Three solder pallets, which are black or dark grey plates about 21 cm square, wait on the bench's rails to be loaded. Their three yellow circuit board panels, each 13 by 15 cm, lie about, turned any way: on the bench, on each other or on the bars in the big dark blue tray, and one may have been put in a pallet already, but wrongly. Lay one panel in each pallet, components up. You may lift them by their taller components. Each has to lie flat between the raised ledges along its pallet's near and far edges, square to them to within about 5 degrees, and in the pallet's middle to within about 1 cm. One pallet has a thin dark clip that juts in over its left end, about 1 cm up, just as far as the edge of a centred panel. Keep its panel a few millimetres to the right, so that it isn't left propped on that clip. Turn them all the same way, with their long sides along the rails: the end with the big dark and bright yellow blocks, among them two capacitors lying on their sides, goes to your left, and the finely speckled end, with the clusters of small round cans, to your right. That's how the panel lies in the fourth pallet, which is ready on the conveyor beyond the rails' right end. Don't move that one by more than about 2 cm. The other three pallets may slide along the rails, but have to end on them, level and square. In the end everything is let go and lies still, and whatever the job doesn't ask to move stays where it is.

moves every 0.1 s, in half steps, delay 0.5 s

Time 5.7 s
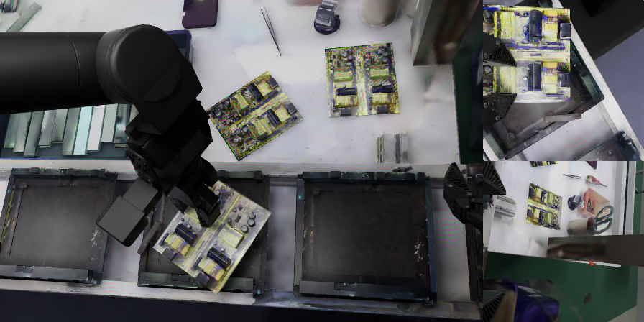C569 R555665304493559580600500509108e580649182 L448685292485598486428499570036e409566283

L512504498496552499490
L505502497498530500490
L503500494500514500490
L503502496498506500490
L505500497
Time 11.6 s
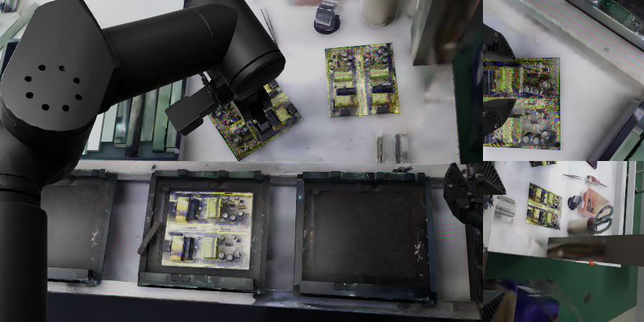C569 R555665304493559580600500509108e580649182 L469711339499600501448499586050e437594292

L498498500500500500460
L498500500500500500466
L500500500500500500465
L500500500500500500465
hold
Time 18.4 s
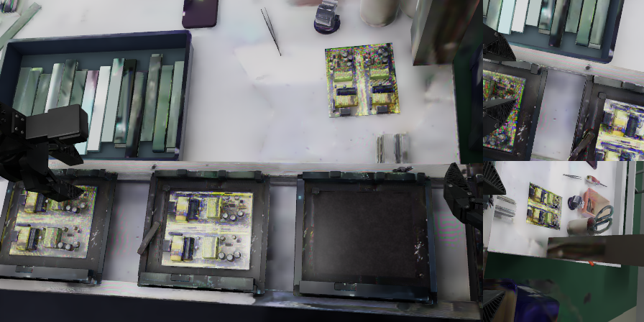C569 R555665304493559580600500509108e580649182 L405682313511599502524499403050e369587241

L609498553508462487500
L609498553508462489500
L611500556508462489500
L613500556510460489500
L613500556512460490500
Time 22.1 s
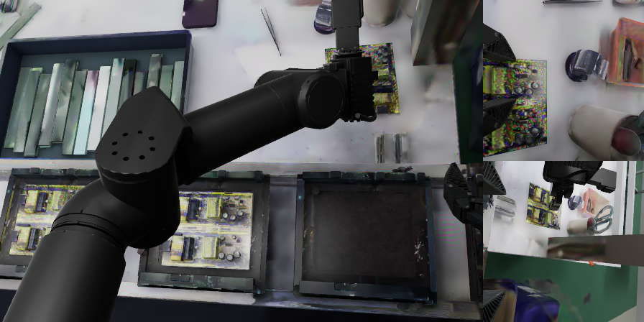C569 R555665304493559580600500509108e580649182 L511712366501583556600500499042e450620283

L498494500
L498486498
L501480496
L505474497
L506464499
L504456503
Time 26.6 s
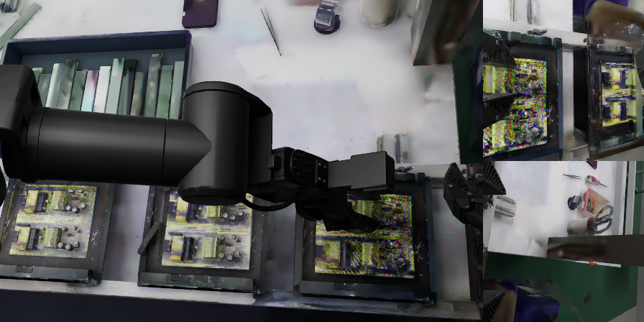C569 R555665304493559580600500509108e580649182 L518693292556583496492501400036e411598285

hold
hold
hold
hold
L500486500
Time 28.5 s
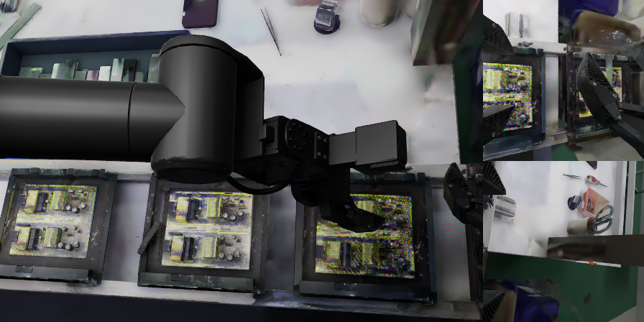C569 R555665304493559580600500509108e580649182 L518671292555583496492500400065e408586285

hold
hold
hold
hold
hold
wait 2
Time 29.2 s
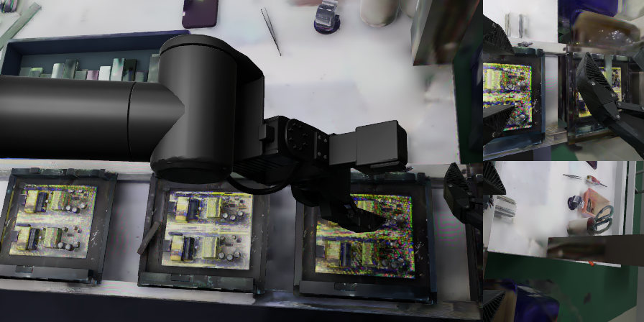C569 R555665304493559580600500509108e580649182 L518671292555583496492500400065e408586285

hold
hold
hold
hold
hold
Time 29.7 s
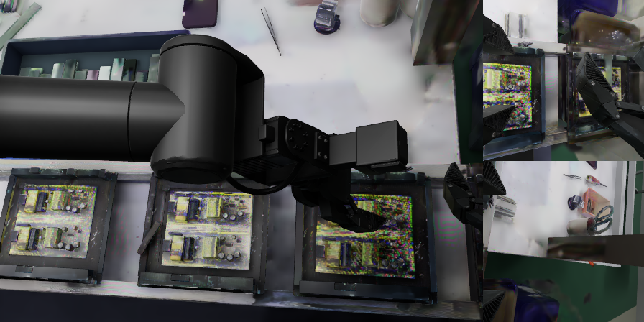C569 R555665304493559580600500509108e580649182 L518671292555583496492500400065e408586285

done
